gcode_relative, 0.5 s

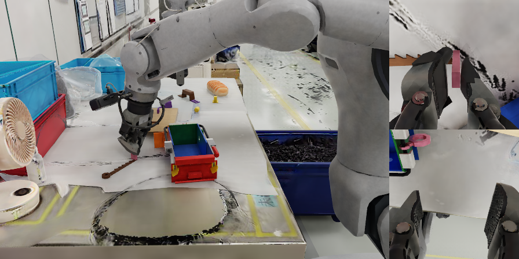R 474 -155 168, 0 0 -100, 14 -99 0, 63. L 587 12 34, 21 -14 -97, -56 -83 0, 7. Camera 447 791 400, -2 -93 -38, -100 2 0

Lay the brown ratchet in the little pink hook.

T1 G91 G1 X0.0 Y0.0 Z0.0 A0.0 B0.0 C0.0 S62.0
T2 G91 G1 X-7.7 Y29.8 Z31.1 A0.2 B-0.2 C-3.7 S0.0
